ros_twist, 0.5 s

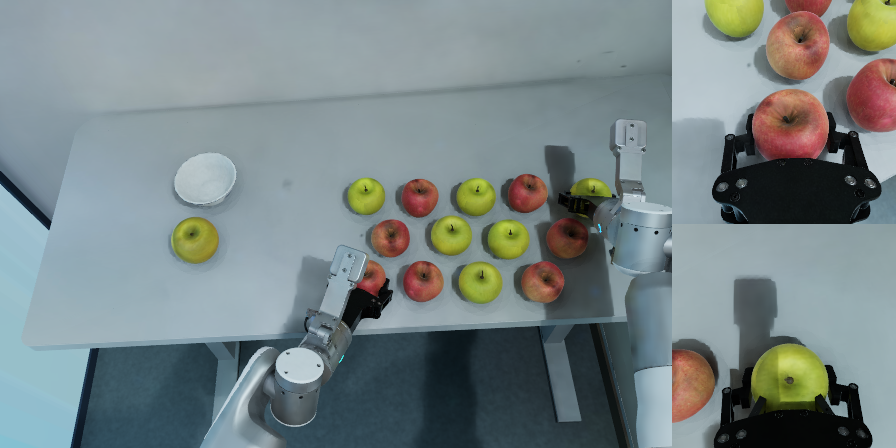R 700 -355 31, 70 -10 -70, -14 -99 0, 63. L 561 21 30, 80 -33 -50, -38 -92 0, 55. Camera 163 -6 874, 51 8 -85, 1 -100 -8

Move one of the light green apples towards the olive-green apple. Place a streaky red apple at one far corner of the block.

right_twist: {linear: {x: -0.014, y: 0.028, z: 0.131}, angular: {x: 0.00, y: 0.01, z: 0.07}}
right_gripper: {position: 0.023}
left_twist: {linear: {x: 0.005, y: 0.039, z: 0.144}, angular: {x: 0.00, y: 0.01, z: 0.09}}
left_gripper: {position: 0.015}
